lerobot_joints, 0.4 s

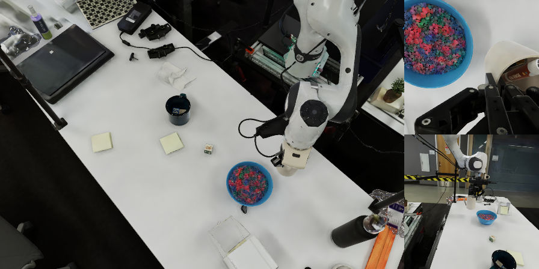R joints -6 14 30 -122 -10 134 -40, 516 222 186, -1 -1 -100, -95 32 1, 6. Camera 1008 279 1188, -35 -30 -89, -66 75 0
{"j1.pos": -5.8, "j2.pos": 14.4, "j3.pos": 29.6, "j4.pos": -122.5, "j5.pos": -10.2, "j6.pos": 134.3, "j7.pos": -40.2, "grip.pos": 7}

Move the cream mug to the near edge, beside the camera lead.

{"j1.pos": -2.2, "j2.pos": 12.7, "j3.pos": 31.4, "j4.pos": -127.1, "j5.pos": -9.8, "j6.pos": 137.9, "j7.pos": -34.2, "grip.pos": 0}
